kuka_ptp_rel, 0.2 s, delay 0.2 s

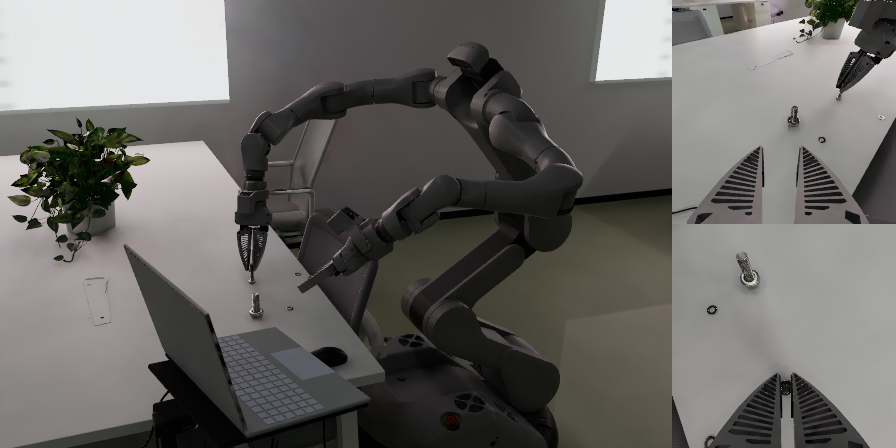R joints 35 -24 -96 -63 53 -56 39, 640 -60 58, 15 28 -95, 87 -49 -1, 13. L joints 46 74 3 -106 -52 40 -38, 578 277 143, 54 -53 -65, -70 -71 0, 46. Camera 1030 1682 829, -33 -88 -34, -94 35 0

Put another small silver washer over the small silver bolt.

R: PTP_REL {A1 0.08, A2 1.70, A3 -0.76, A4 2.28, A5 -0.66, A6 -0.05, A7 1.08}
R: GRIP(10.4)
L: GRIP(47.0)
